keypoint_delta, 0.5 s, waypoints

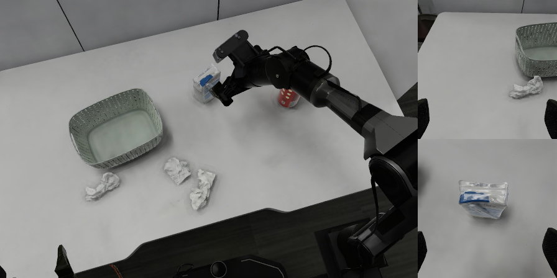R 47 757 423, -43 82 38, 67 1 74, 100. L -309 685 12, -30 55 78, 94 3 34, 100. Camera 933, 0 94 34, 100 0 0

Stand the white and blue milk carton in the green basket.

R487514510500500500497498503
